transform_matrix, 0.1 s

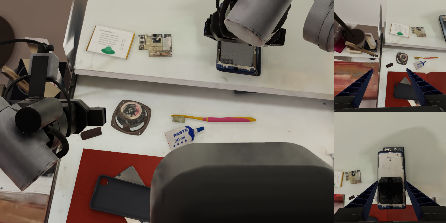R 565 -113 182, 45 1 -89, -13 -99 -8, 76. L 435 203 162, 62 -14 -77, -8 -99 12, 98. Camera -43 40 1071, 46 -1 -89, -3 -100 0
right matrix: 0.884 -0.133 0.448 0.565 -0.153 -0.988 0.009 -0.113 0.442 -0.076 -0.894 0.182; gripper: 0.076
left matrix: 0.777 -0.084 0.624 0.435 0.008 -0.990 -0.143 0.203 0.629 0.116 -0.768 0.162; gripper: 0.098

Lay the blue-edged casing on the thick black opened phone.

right matrix: 0.860 -0.158 0.486 0.590 -0.137 -0.987 -0.077 -0.125 0.492 0.000 -0.871 0.168; gripper: 0.060
left matrix: 0.740 -0.114 0.663 0.438 -0.075 -0.993 -0.088 0.218 0.669 0.015 -0.744 0.155
